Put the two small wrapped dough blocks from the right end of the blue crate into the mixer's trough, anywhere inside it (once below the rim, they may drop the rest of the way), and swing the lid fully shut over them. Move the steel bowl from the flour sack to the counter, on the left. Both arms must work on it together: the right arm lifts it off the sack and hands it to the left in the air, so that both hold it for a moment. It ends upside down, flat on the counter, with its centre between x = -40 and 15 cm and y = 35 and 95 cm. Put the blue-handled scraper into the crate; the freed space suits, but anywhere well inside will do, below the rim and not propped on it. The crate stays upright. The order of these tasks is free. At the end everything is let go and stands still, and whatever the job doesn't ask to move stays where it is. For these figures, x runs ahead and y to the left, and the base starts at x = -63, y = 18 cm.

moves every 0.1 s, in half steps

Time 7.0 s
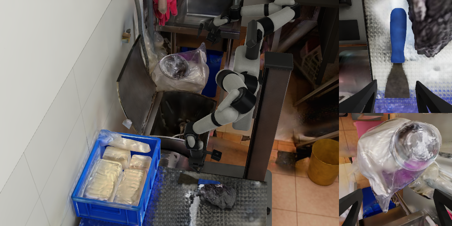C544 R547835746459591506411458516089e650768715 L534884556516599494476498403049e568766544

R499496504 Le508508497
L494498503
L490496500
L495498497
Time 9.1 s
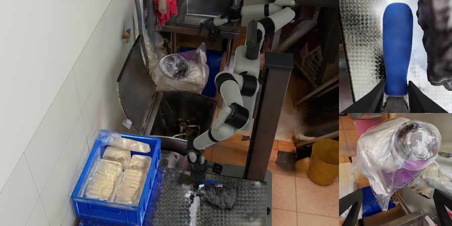C544 R546835746459591506410458515089e650769715 L537905554517598495477499403030e563782540

L502502502500500500472
L502502502500500500472
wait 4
L498484502
L494466503
L489434504
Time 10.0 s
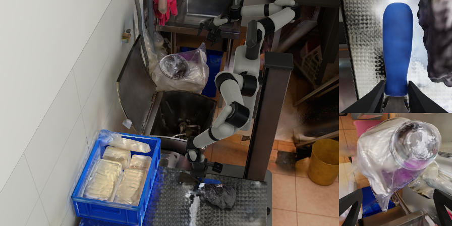C544 R546835746459591506410458515089e650769715 L537901555517598495476499403030e564780541

L478408502500496500490
L464398500501486504490
L449400501501478508490
L433396498500464510490
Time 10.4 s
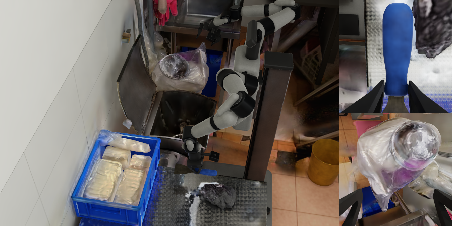C544 R546835746459591506410458515089e650769715 L530883555516599497488499401030e568769543

L422394497500456510490
L408400488500448512490
L405406482500446512490
L403426479502444512490
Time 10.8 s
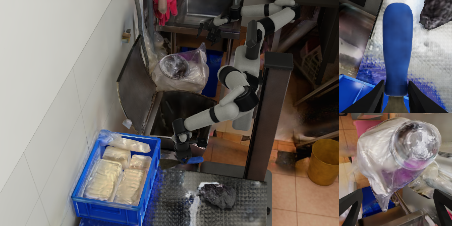C544 R546835746459591506410458515089e650769715 L513865553509600501524499403030e570765544

L400442477506442511490
L393462470508438511490
L389476471510436508490
L387488467510436508490
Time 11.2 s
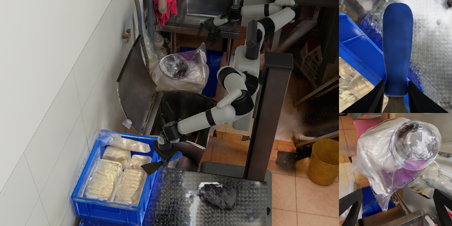C544 R546835746459591506410458515089e650769715 L491857545500600506564505423030e566769543

L385494468512436510490
L383496468514436510490
L383496468514436510490
L390500473512442510490
